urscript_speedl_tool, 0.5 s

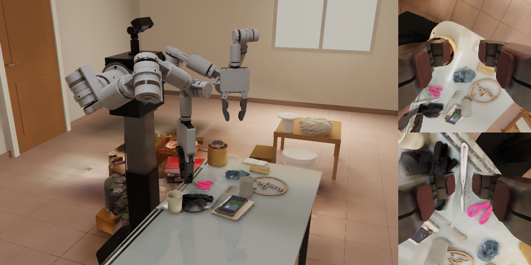R -61 815 1593, -1 100 0, -31 -1 95, 41. L 192 649 2000, 0 100 0, 100 0 1, 64. Camera 895, 0 34 94, 100 0 0

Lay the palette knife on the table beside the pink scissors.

speedl(in_tool([0.000, 0.000, 0.000, 0.00, 0.00, 0.00]), a=5) # right
rq_move(152) # right
speedl(in_tool([0.044, 0.027, -0.008, -0.01, 0.00, 0.04]), a=5) # left
rq_move(89) # left
